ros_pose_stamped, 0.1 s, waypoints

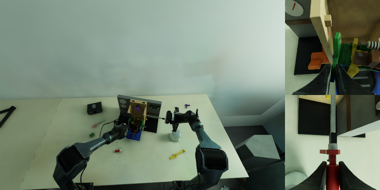R 392 -257 150, 42 33 -85, 91 -23 36, 17. L 397 39 125, 68 -14 -72, -29 -95 -9, 9. Camera -54 -41 936, 66 -3 -75, -3 -100 1
right_pose: {position: {x: 0.3920, y: -0.2568, z: 0.1497}, orientation: {x: 0.734, y: 0.621, z: 0.275, w: 0.011}}
right_gripper: {position: 0.0167}
left_pose: {position: {x: 0.3966, y: 0.0386, z: 0.1250}, orientation: {x: 0.915, y: -0.153, z: 0.372, w: 0.015}}
left_gripper: {position: 0.0090}

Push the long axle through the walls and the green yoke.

right_pose: {position: {x: 0.3890, y: -0.2511, z: 0.1475}, orientation: {x: 0.731, y: 0.628, z: 0.269, w: 0.001}}
right_gripper: {position: 0.0000}
left_pose: {position: {x: 0.4101, y: 0.0345, z: 0.1279}, orientation: {x: 0.918, y: -0.110, z: 0.378, w: 0.047}}
left_gripper: {position: 0.0000}
